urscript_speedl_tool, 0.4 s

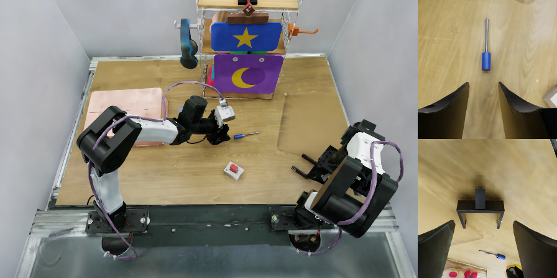R 354 805 329, -2 100 -1, -67 -1 -74, 82. L 47 803 476, 84 48 25, 29 0 -96, 40. Camera 861, -2 87 49, 100 2 0

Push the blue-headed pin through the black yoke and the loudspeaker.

speedl(in_tool([-0.009, -0.003, 0.038, 0.00, 0.00, 0.01]), a=5) # right
rq_move(0) # right
speedl(in_tool([0.000, 0.000, 0.000, 0.00, 0.00, 0.00]), a=5) # left
rq_move(131) # left
